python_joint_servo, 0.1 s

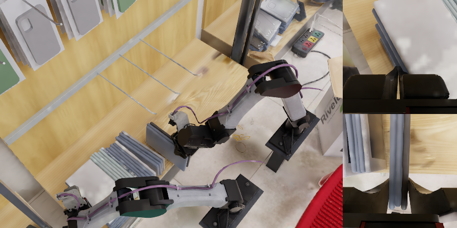R joints 58 117 55 6 30 50, 276 133 96, 68 15 -71, 3 -98 -17, 34. L joints 54 152 109 -43 62 74, 383 500 64, 73 -49 -48, -45 -87 19, 0. Camera -104 596 1274, 36 -40 -84, -75 -67 0
right.servo_j([1.006, 2.034, 0.957, 0.108, 0.526, 0.878])
right.gripper.move(0.034)
left.servo_j([0.950, 2.657, 1.899, -0.746, 1.075, 1.283])
left.gripper.move(0.000)

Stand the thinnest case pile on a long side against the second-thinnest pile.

right.servo_j([0.964, 2.081, 1.032, 0.157, 0.503, 0.861])
right.gripper.move(0.000)
